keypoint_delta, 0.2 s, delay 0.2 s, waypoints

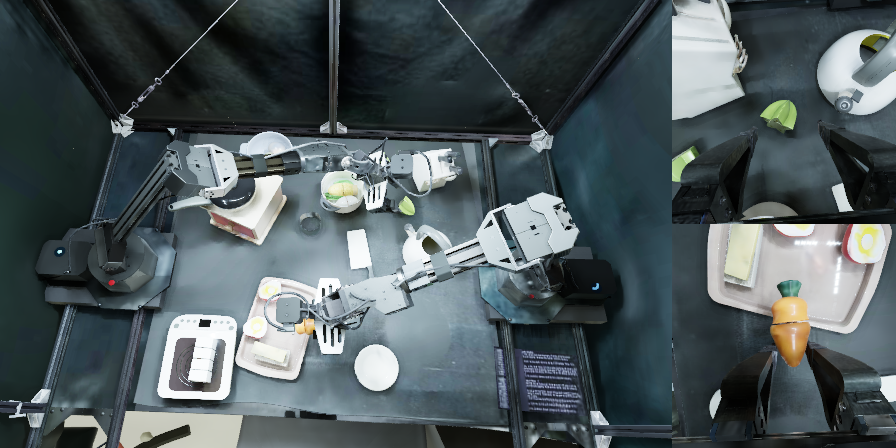R -21 960 191, -30 95 0, -3 -1 100, 26. L 170 963 507, 67 74 -6, -7 -1 -100, 62. Camera 1040, 2 91 41, 100 -2 0

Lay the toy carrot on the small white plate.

R606494452507500503498500472 L500501501499499500500500500
